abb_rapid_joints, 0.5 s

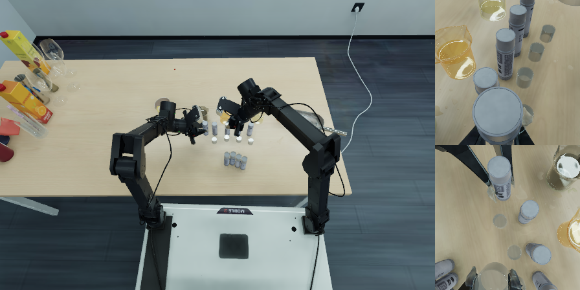R joints 35 114 108 -58 -22 -38, 356 25 164, 8 54 -84, 98 -20 -3, 25. L joints -7 100 60 -16 51 51, 376 131 93, 25 -82 -52, -95 -30 2, 23. Camera -159 45 957, 47 3 -88, 3 -100 -1
T_ROB_R: MoveAbsJ [34.7,113.7,108.1,-58.3,-22.0,-38.1], vmax, fine, tool0;
T_ROB_R: g_MoveTo 24.9;
T_ROB_L: MoveAbsJ [-6.8,99.9,59.7,-16.1,51.1,51.1], vmax, fine, tool0;
T_ROB_L: g_MoveTo 23.1;

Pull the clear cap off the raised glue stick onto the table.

T_ROB_R: MoveAbsJ [38.5,107.5,96.2,-45.4,-11.3,-18.6], vmax, fine, tool0;
T_ROB_R: g_MoveTo 0.0;
T_ROB_L: MoveAbsJ [-3.2,108.9,62.6,-10.0,52.5,51.4], vmax, fine, tool0;
T_ROB_L: g_MoveTo 0.0;
